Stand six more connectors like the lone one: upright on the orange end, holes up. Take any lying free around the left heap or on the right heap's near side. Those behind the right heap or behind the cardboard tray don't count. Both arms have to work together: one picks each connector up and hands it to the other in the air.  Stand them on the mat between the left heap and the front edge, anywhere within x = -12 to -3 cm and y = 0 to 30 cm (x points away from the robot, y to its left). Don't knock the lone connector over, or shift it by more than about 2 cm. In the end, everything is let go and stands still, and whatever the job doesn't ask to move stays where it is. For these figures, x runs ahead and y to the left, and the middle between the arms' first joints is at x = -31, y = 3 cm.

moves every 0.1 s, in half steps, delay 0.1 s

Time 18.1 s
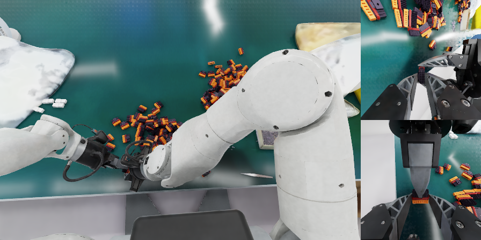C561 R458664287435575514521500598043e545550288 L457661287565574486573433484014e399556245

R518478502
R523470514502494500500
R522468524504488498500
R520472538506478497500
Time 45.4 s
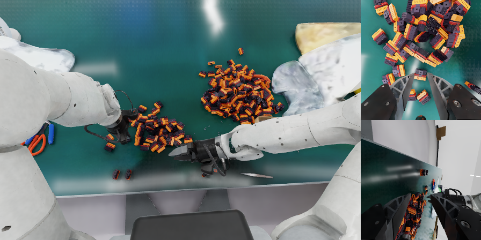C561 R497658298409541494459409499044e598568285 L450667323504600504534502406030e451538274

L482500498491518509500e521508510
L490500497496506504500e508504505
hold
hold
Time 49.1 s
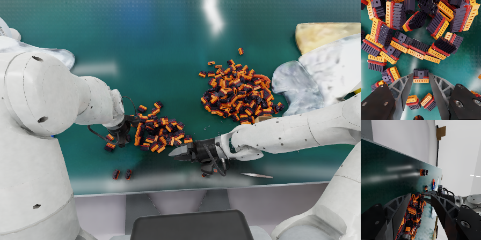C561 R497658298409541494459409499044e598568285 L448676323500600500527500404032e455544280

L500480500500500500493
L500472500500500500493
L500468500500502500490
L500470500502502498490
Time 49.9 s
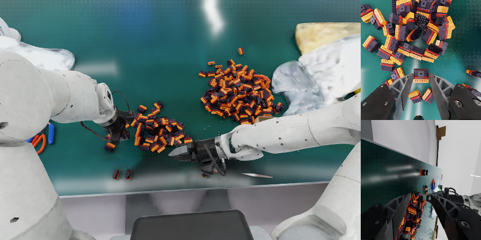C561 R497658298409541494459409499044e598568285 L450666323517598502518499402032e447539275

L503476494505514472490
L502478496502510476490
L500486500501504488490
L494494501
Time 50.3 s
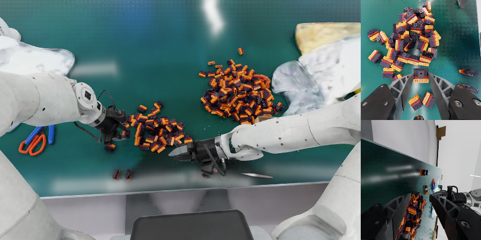C561 R497658298409541494459409499044e598568285 L451663321533594502510499400032e439539272

L496498500
hold
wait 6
L524498497502502498490e506496499
L586498481505502492490e521486494
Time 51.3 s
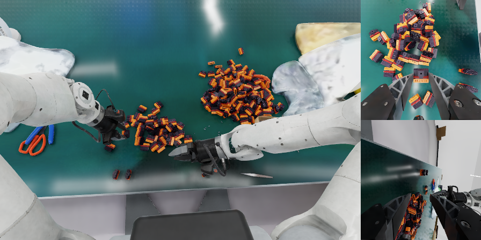C561 R497658298409541494459409499044e598568285 L452662321533594503510500401032e440538271

L656496454503504486490e537476488
L686496415501506486490e550470483
L668498389499508490490e552470479
L625502382496510496490e546474479
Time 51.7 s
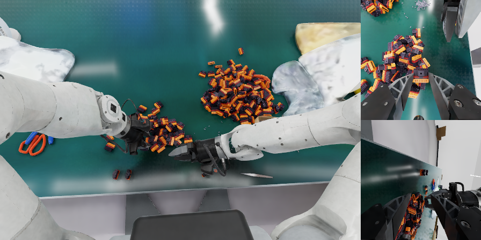C561 R497658298409541494459409499044e598568285 L484662308541591505508501400032e446534269

L571502415496508500490e530484485
L528500461e513492493
L507500493
hold
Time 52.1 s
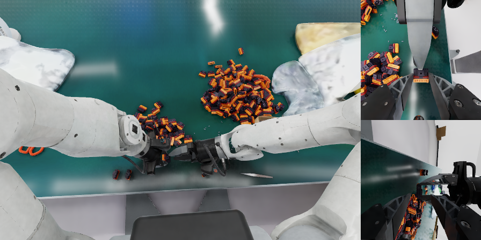C561 R497658298409541494459409499044e598568285 L492662297541591502505500400032e451531267

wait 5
L510494499
L516490500
L518488500
L516488500
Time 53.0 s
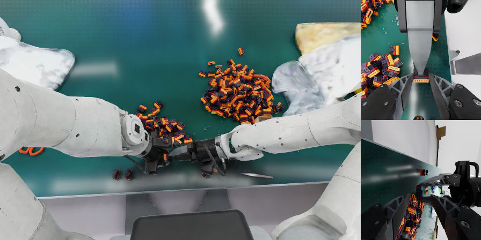C561 R497658298409541494459409499044e598568285 L495661297541591502505500400032e452531266

L516488502
L516488502
L510492503
L504496502
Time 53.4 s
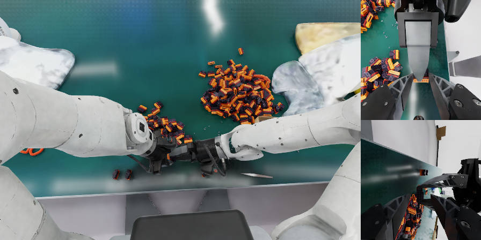C561 R497658298409541494459409499044e598568285 L497659297541591502505499400032e453530265

hold
hold
R502502500500500500465
R502502500500500500465
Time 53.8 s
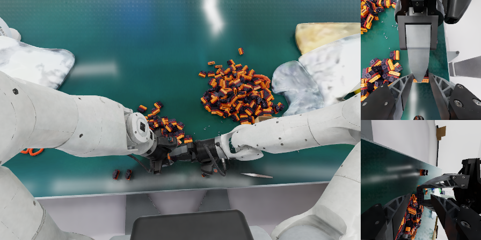C561 R497658298409541494459409499032e598568285 L497659297541591502505500400032e453530265

R502502500500500500477
R500502500500500502495
hold
hold
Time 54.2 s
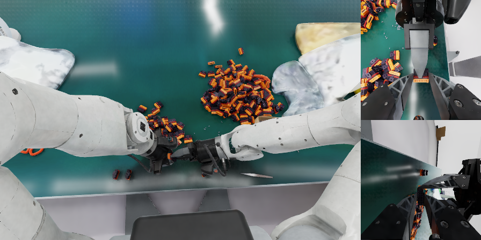C561 R497658298409540494460408499014e598568285 L497659297541591502505499400032e453530265

R502500502500500500505
hold
L500500502502500500514
L500500500502500500512
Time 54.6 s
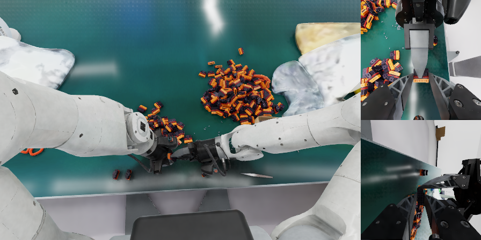C561 R497658298409540494460408499014e598568285 L497659297541591502505500400035e453529264

L496490498500500500509
L490482495
L488476499
L486476499
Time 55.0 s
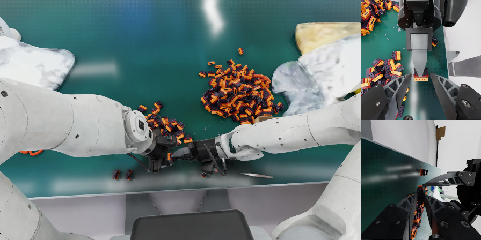C561 R498658298409540494460408499014e598568285 L497656297541591502505500400043e452528262

L490486499
L494496499
L496500498
L496500498
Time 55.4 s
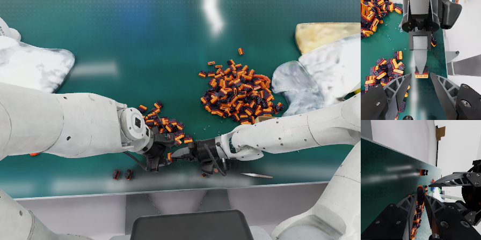C561 R498658298409540494460408499014e598568285 L496654297541591502505500400043e451527260

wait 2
Le500500500
L498500504502502500500e500500500
L495502508504506502500e498500502
L493500511508510503500e496502502
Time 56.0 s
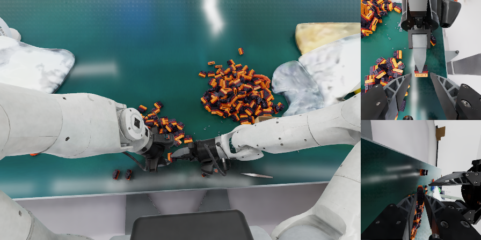C561 R498658298409540494460408499014e598568285 L495654297540592502503501400043e451527260

L492500517510512501500e492502501
L492500521512514501500e492504503
L487500525514516501500e489504505
L487500527514520503500e487504505
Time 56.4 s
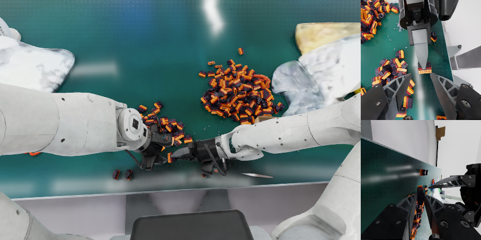C561 R498658298409540494460408499014e598568285 L492654300539592505492509401043e449527260

L485500529516522504500e487506505
L487500531518524502500e487506505
L483500530518524504500e485506505
L483500532518526504500e483506506
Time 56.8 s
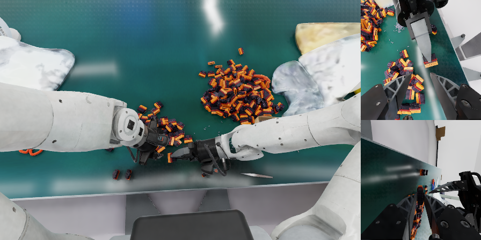C561 R498658298409540494460408499014e598568285 L489654306537593509474520406043e446528261

L483498532518530504500e483508506
L481500530518532504500e483508506
L481500530518532504500e481508506
L479500528517532506500e481508506
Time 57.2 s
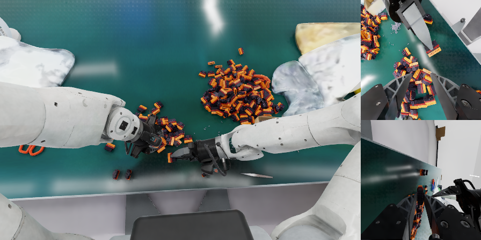C561 R498658298409540494460408499014e598568285 L485654311536592512451530418043e443530262

L477500528517534506500e481510504
L475502524517536506500e479510506
L474504521515536506500e479510506
L474506517513536507500e479512506
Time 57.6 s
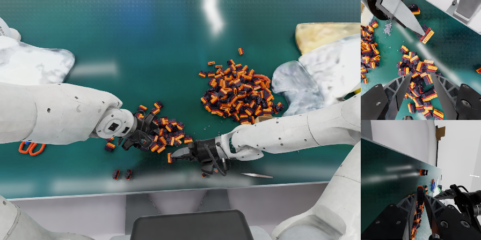C561 R498658298409540494460408499014e598568285 L480655315535593514430536438043e439531262

L470506517513536507500e479512506
L469508513513536507500e479512504
L463510510511536509500e481512504
L463512506509536511500e481512504
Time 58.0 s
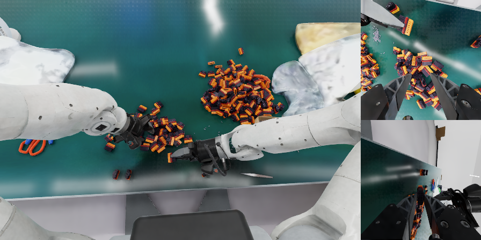C561 R498658298409540494460408499014e598568285 L473657317532594513414535464043e435533263

L459512504507534511500e481512504
L458514502505534511500e481512504
L454516501505534513500e481512504
L452516499503532512500e481512504
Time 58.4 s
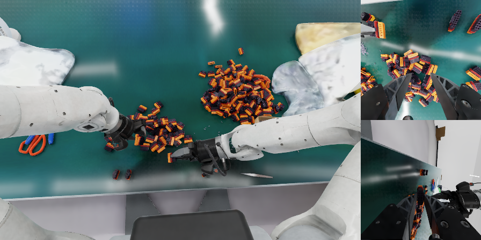C561 R498658298409540494460408499014e598568285 L464659317526596510404527490043e431536264

L450516495501530512500e482512502
L448516495501528514500e484512502
L448516495501528514500e484510500
L448514495501526512500e486510501
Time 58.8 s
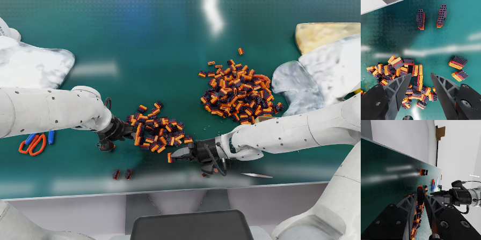C561 R498658298409540494460408499014e598568285 L453663316518598506402517512043e428538264

L448514495499522512500e486510501
L450512495497520514500e486510501
L452512495499520514500e488510501
L456510495499518512500e490508501
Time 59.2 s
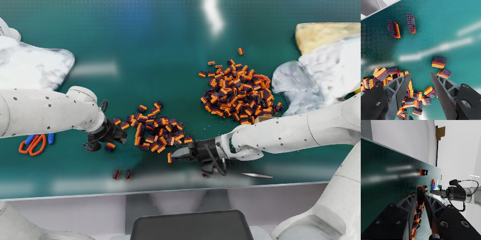C561 R498658298409540494460408499014e598568285 L443665315509600503404508528043e425540264

L460510494497516510500e492508501
L464508496497512508500e492508501
L470506497497510508500e494506501
L476504498497508506500e494504501
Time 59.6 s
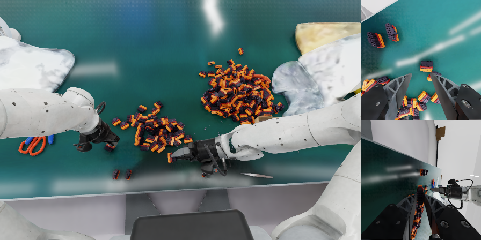C561 R498658298409540494460408499014e598568285 L436666314502600501408502538043e424541264

L484504498500506504500e496504500
L488502499e498502500
L494502499e500502502
hold
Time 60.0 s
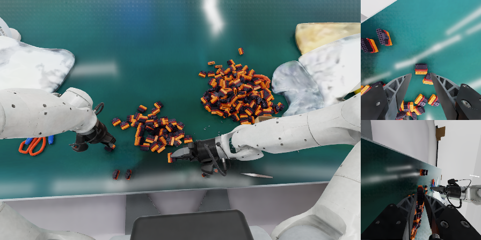C561 R498658298409540494460408499014e598567285 L433667313500600500409500540043e423541264

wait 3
R505506492501500490500 L500502500
R512514485502500480500 L500504500
R512512479503500472500 L500506500
R514512479504498466500 L500508500
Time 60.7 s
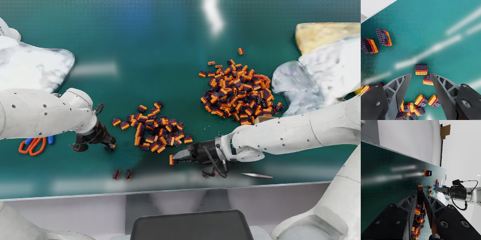C561 R500662296414551495449414499013e597563284 L433668313501600500409500540043e423541264

R512510481504498464500 L500506502
R512508483504498466500 L500506502
R507504487504496478500 L500504502
R505502490504496476500 L500504502
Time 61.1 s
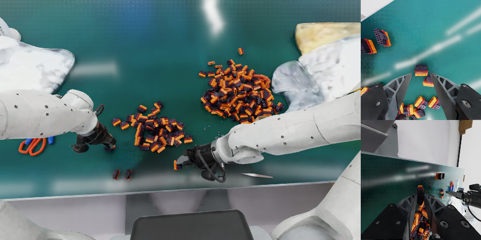C561 R503664293427569495431427497013e592554283 L433669313500600500409500540043e423542265

R507508491503500468500 L500504502
R503504488504498464500 L500506502
R505506488504496462500e426448496 L500506502
R505508492504496462500e418452495 L500506502
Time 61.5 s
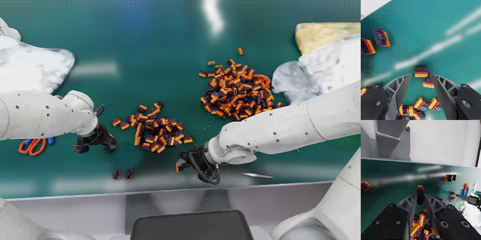C561 R504665292446584497416446498014e583547282 L433670313500600500409500540043e423543266

R505510492504496462500 L500506504500498500500
R505510494504496462500 L500506504
R504512496504496462500 L502506502
R502512498504496462500 L502506502
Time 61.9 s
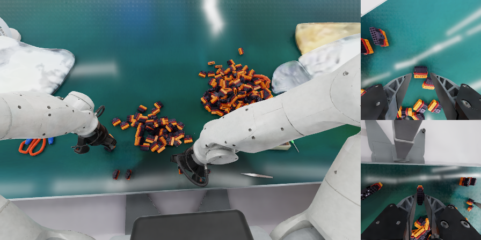C561 R506668290470595497405470497014e568541281 L433671313500600500408500540043e423543266

R502512498504496464500 L502504502
R500508500502496476500 L502502502
R500508500502498480500 L502504504
R502510500502500476500 L502508502
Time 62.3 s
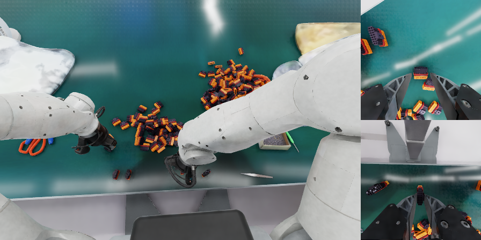C561 R506669290489599498401489496014e556539281 L433672313500600500408500540043e423544267

R500510498502498478500 L502508502
R498510498501498486500 L502508502
R500510498501498494500 L502508502
R500506498 L502506502
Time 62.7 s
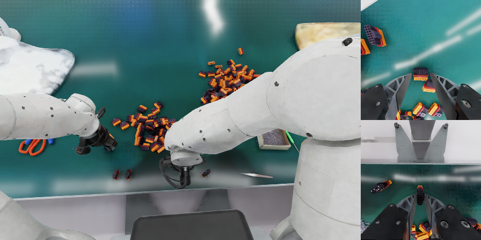C561 R506671290499600499400499495014e549540281 L433674313500600500408500540043e423545268

R500506498 L502504502
R500506500 L502504504
R500508500 L502506504
R500508500 L502506502
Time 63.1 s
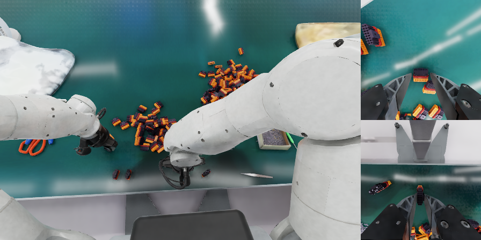C561 R506672290499600499400499495014e548540282 L433675313500600500408500540043e422546268

R502508500 L500506502
R502508500 L500504502
R500508500 L502506502
R500506500 L502506502
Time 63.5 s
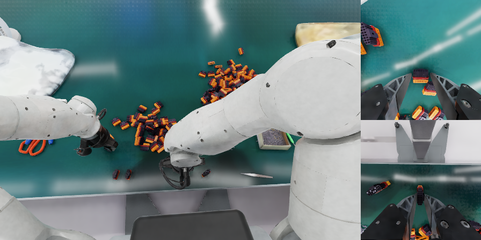C561 R506673290499600499400499495014e548541282 L433676313500600500408500540043e422546269

R500504500 L502504502
hold
L502498504
L502498504
hold
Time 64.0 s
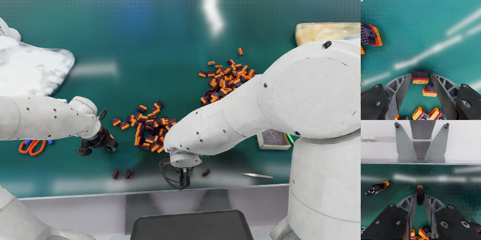C561 R506673290499600499400499495014e547541282 L433676313500600500408500540043e422547269

hold
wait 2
R500502500500500498518 L500500500500500500481
R500502500500500498518 L500500500500500500481
R502496498500500500513 L500496500500500500489
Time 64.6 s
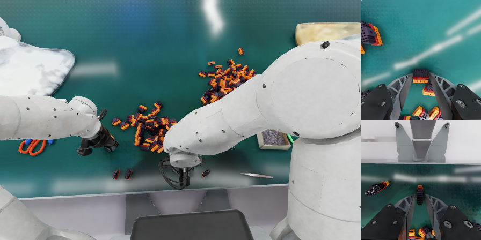C561 R506674290500600499400500495029e547541282 L433676313500600500408500540032e422546269

R500490498 L500490500500500500493
R498480500 L500484500500500500493
R498472500 L502480498500500500493
R492474503501502514500 L502484496498492500490
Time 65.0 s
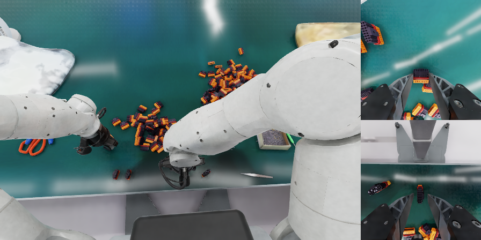C561 R506671290500600499400500495031e550540281 L433673314500600501408500540032e422545268

R483476506503506528500 L500490496496486500490
R483480508502510534500 L498494496494476499490
R481480508502510536500 L498494500494466497490
R481482508502508536500 L498496500494464497490
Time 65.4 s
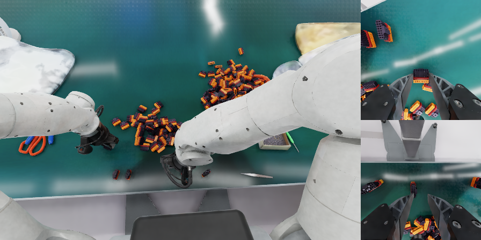C561 R502667292477597502403477499031e560539281 L434672313503600497403503522032e423544268

R479482506500508538500 L496496500494464497490
R479482504500510538500 L496496498492464499490
R481484504500510536500 L496496498492464499490
R481484504500510536500 L498494498492464497490
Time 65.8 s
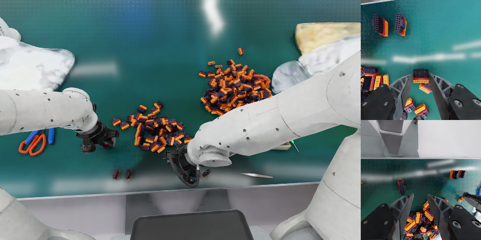C561 R497663293452588506412452503031e571542282 L434671313506600494400506495032e425544268

R481486506500510536500 L498494496494466497490
R490492501500506522500e523518506 L496496498496480500490
R490492501500506522500e521520508 L498492498496478500490
R481488504501506530500 L500488498494468499490
